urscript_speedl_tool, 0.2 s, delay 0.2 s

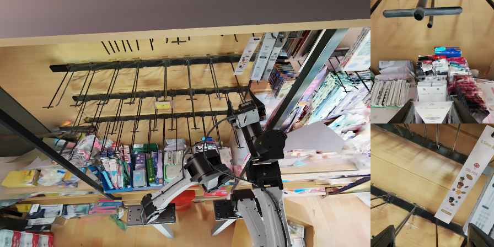R 164 470 417, -25 -29 93, 90 -43 11, 67. L 105 1020 446, -11 40 91, 99 4 10, 33. Camera 1420, -2 83 56, 100 2 0

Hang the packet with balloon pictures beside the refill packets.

speedl(in_tool([-0.021, -0.040, -0.014, 0.12, 0.00, -0.24]), a=5) # right
rq_move(79) # right
speedl(in_tool([0.098, -0.027, -0.068, -0.15, -0.06, -0.25]), a=5) # left
rq_move(181) # left
